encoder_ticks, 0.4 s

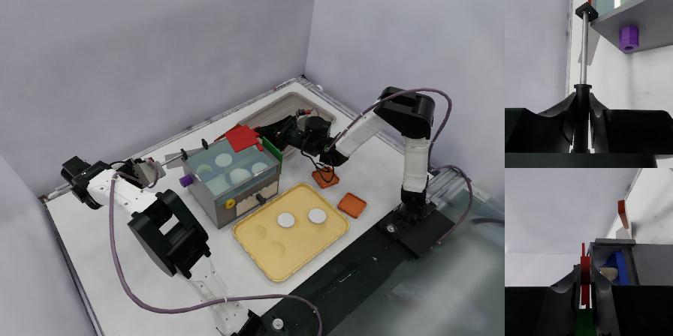R joints 27 108 43 61 12 85, 454 -80 170, 97 25 -6, -4 -11 -99, 12. L joints 14 122 107 -56 64 114, 501 298 189, 37 -83 -41, -76 -2 -64, 18. Camera -154 415 903, 52 -39 -76, -61 -80 0
2359,3281,2542,2740,2186,3015,12,2212,3432,3261,1409,2776,3349,18

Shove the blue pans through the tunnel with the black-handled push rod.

2356,3278,2536,2741,2180,3016,0,2290,3340,3018,1662,2814,3370,0
